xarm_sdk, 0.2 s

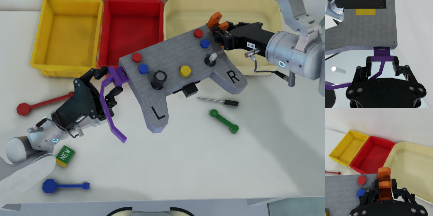R 544 -133 326, 65 50 -57, 51 -84 -16, 24. L 422 91 319, 37 -71 60, 87 50 6, 39. Camera 162 5 857, 37 -3 -93, 2 -100 3
right.set_servo_cartesian([544.2, -132.5, 326.2, -164.1, -53.7, 18.2])
right.set_gripper_position(290)
left.set_servo_cartesian([422.3, 91.3, 318.9, 6.1, 53.1, -55.4])
left.set_gripper_position(479)

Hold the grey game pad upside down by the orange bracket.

right.set_servo_cartesian([544.3, -133.1, 326.0, -164.1, -53.8, 18.1])
right.set_gripper_position(0)
left.set_servo_cartesian([428.5, 80.6, 316.9, 5.9, 53.1, -55.5])
left.set_gripper_position(0)
